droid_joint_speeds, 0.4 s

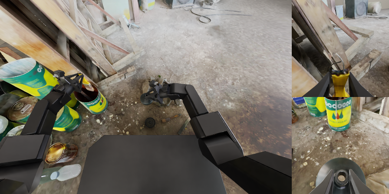R joints -19 6 15 -73 -10 67 31, 520 17 278, 15 83 -53, 98 -17 0, 22. L joints 6 -33 5 72 22 -27 4, 611 409 351, 97 -23 -11, -24 -96 -11, 26. Torso joints 315. Base. Camera 217 26 784, 50 0 -86, 0 -100 0

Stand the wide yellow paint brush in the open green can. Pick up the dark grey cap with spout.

[0.00, 0.00, 0.00, 0.00, 0.00, 0.00, 0.00, 1.00, 0.09, 0.06, -0.15, -0.39, -0.22, 0.00, 0.30, 1.00, 0.000, 0.000, 0.000, 0.000]
